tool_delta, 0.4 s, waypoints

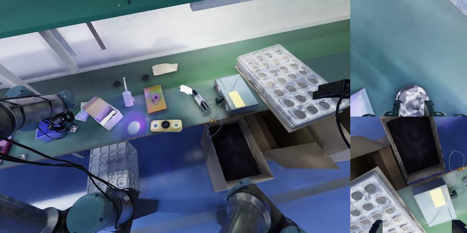R 403 344 245, 4 88 46, -99 -5 16, 88. L -679 716 386, 0 100 0, -59 0 -81, 34. Camera 749, -7 86 51, 100 8 0

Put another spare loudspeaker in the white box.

R500500500 L502501508500500500500
